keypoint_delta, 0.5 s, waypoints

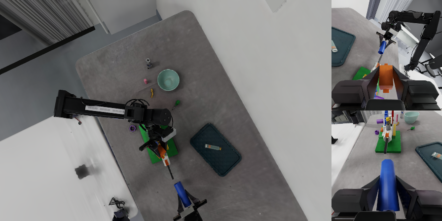R 82 848 -319, -39 65 66, 89 8 45, 38. L -18 721 -102, 28 44 -85, -69 -53 -50, 30. Camera 936, 0 99 11, 100 0 0

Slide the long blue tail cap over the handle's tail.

R469510493550470555484461518 L506501474520534524487489492
